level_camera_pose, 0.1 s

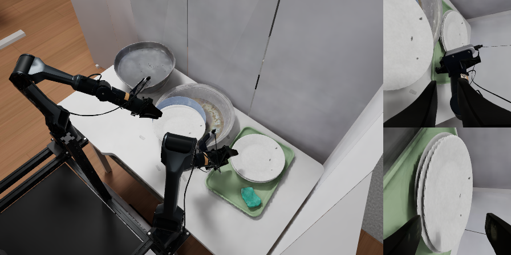R 159 1111 593, 84 44 32, 44 -89 7, 69. L -131 945 689, 83 56 -7, 53 -81 -26, 21. Camera 1198, 0 83 55, 100 0 0
R540778398584544532544411507069 L467736422583556493553419474021

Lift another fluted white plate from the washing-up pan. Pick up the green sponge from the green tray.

R539776392582549529553416493076 L467742420586551498551415488020
